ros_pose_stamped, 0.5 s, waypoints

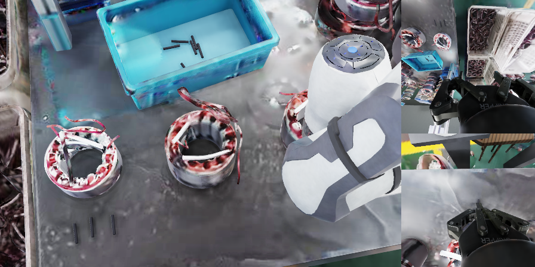R 253 -241 23, -13 -3 -99, 8 100 -4, 3. L 348 353 394, 47 0 -88, 2 100 1, 88. Camera -1 4 856, 44 -8 -89, -25 -97 -3
right_pose: {position: {x: 0.2534, y: -0.2409, z: 0.0230}, orientation: {x: -0.042, y: -0.997, z: 0.017, w: 0.063}}
right_gripper: {position: 0.0035}
left_pose: {position: {x: 0.3482, y: 0.3532, z: 0.3938}, orientation: {x: 0.010, y: 0.971, z: 0.004, w: 0.240}}
left_gripper: {position: 0.0884}

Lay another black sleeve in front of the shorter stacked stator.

right_pose: {position: {x: 0.2687, y: -0.2337, z: 0.1056}, orientation: {x: -0.008, y: -0.998, z: 0.016, w: 0.060}}
right_gripper: {position: 0.0242}
